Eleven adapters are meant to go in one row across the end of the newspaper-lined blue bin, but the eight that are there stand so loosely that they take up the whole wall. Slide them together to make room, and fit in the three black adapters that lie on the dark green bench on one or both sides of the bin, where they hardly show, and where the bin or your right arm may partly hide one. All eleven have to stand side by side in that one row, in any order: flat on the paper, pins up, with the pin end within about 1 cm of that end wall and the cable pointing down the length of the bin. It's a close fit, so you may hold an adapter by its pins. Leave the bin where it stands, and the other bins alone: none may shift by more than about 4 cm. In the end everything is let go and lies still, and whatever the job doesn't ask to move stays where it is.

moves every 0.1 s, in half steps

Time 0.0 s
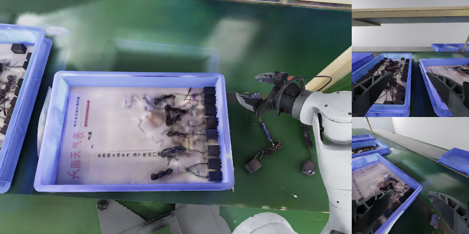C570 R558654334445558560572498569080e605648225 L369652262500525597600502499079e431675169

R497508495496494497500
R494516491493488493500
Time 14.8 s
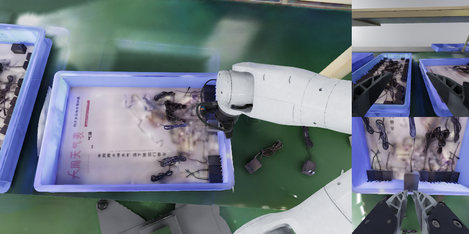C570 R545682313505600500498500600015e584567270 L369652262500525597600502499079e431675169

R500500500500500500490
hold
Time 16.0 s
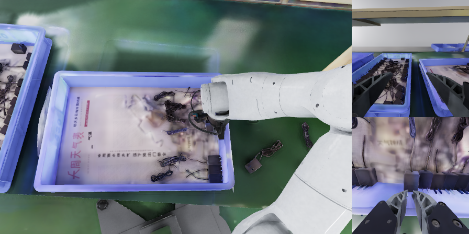C570 R547703318518598501494500600015e573578286 L369652262500525597600502499079e431675169

R508530499498500500490
R504518501
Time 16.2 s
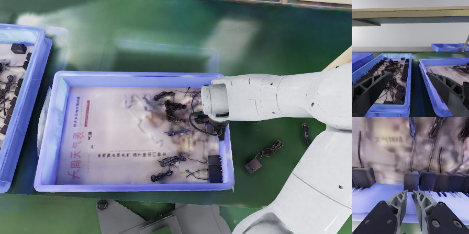C570 R548706318518598501494500600015e573580287 L369652262500525597600502499079e431675169

R502512502500500500504
R500506500
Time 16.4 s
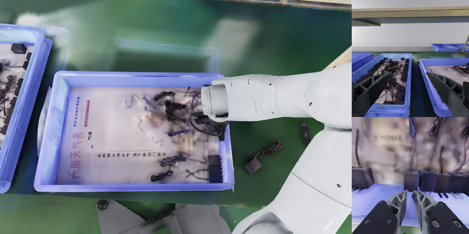C570 R548707318518598501494500600015e573580288 L369652262500525597600502499079e431675169

hold
R500500502500500502490
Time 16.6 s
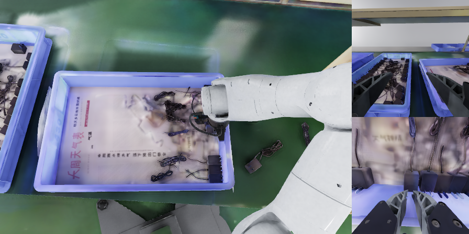C570 R548707318518598501494500600015e573580288 L369652262500525597600502499079e431675169

hold
R500500500500500500504
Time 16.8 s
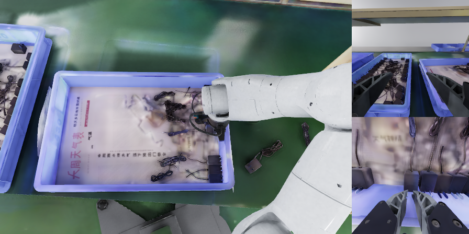C570 R548707318518598501494501600015e573580287 L369652262500525597600502499079e431675169

hold
R500500500500500500490
